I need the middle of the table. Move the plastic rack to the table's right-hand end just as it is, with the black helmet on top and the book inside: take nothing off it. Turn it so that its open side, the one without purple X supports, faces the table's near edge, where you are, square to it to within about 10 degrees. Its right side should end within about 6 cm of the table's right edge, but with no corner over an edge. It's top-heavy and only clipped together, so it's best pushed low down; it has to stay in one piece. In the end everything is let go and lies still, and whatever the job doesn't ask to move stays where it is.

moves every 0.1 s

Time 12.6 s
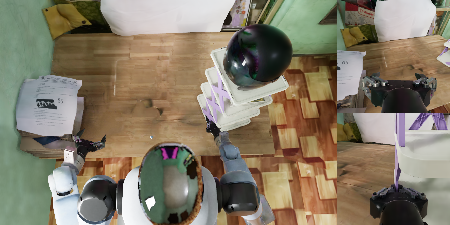C571 R560866367471544585595500532006e591779231 L417792324519559578597500476104e432753179

R539494529501517499494e484509506
R540494528501515500494e485508508
R541494526501514500494
R543494525501513499494
R542494522502511499494
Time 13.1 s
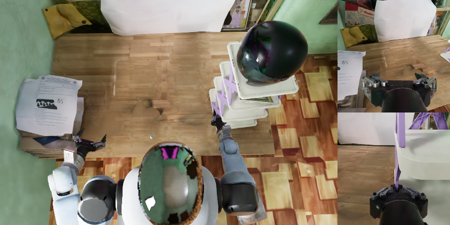C571 R574866377490544589599500511006e585782235 L417792324519559578597500476104e432753179

R540494519502509499494
R537494516501508499494
R535494515501507500494
R533494512501505500494
R531494510501504499494
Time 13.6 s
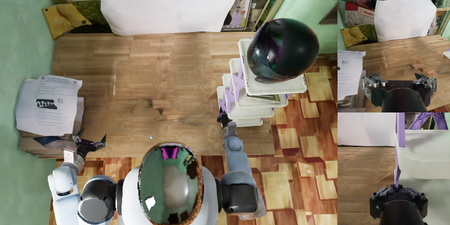C571 R584866381495544589600500506006e585783238 L417792324519559578597500476104e432753179

R525494508501504499494
R521494508501504499494
R518494507501503500494
R517494506502503500494
R516494505502503499494
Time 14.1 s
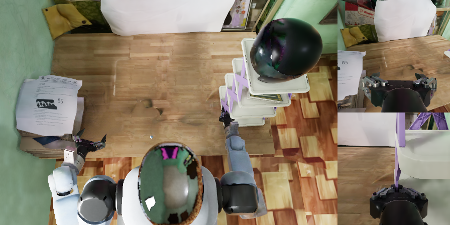C571 R587866382496544590600499505006e586782239 L417792324519559578597500476104e432753179

R514494505501503499494
R514494506501503500494
R514494506501503500494
R514494505501503500494
R514494505501503499494
R514494505501503499494
R514494506501503499494
R514494505501503500494
R514494505501503500494
R513494505501503499494
R513494505501503499540
R514494505501503499540
R509491501501502500534
